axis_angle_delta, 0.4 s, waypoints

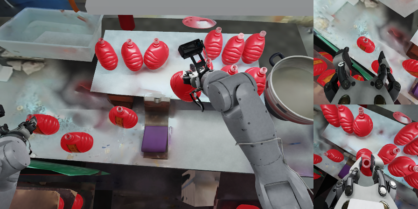R 639 -71 318, 67 32 -67, 43 -90 0, 23. L 462 527 237, 63 39 -67, 53 -85 0, 79. Camera 245 39 923, 40 0 -92, 1 -100 0

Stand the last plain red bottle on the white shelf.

right position: 5.6 3.6 -0.5; rotation: 0.21 0.77 -0.61 1.0; gripper: 0.0
left position: 0.0 0.0 0.0; gripper: 8.0
